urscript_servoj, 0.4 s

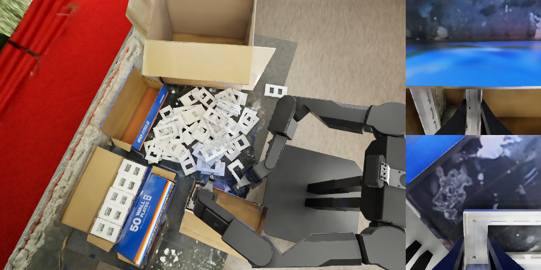R joints -54 11 92 -89 -60 -32 67, 387 53 16, 14 15 -98, 75 -66 0, 24. L joints 73 -18 -89 38 37 -69 -41, 558 186 56, 0 0 -100, -99 11 0, 15. Camera 554 203 1263, 7 -25 -97, -97 -25 -1
servoj([-0.9396, 0.1896, 1.6093, -1.5451, -1.0449, -0.5567, 1.1749]) # right
rq_move(195) # right
servoj([1.2661, -0.3216, -1.5616, 0.6701, 0.6428, -1.1975, -0.7227]) # left
rq_move(216) # left

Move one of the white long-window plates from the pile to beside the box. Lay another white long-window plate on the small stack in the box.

servoj([-0.9335, 0.1727, 1.6113, -1.5360, -1.0436, -0.5582, 1.1714]) # right
rq_move(224) # right
servoj([1.2647, -0.3141, -1.5604, 0.6797, 0.6426, -1.1900, -0.7267]) # left
rq_move(255) # left
